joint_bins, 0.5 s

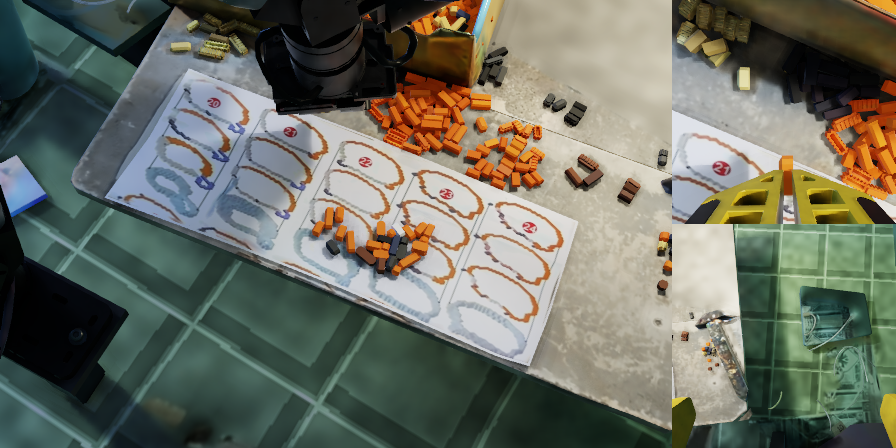R joints -13 77 98 -82 -7 -11, 279 -354 316, 50 1 -87, 0 -100 -1, 94. L joints -37 99 62 -43 -13 -68, 285 137 50, 26 8 -96, 51 -85 7, 4. Camera -101 -71 717, 37 20 -91, 47 -88 0

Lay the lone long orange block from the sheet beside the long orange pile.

128 128 128 128 128 128 255 135 138 128 136 132 161 1
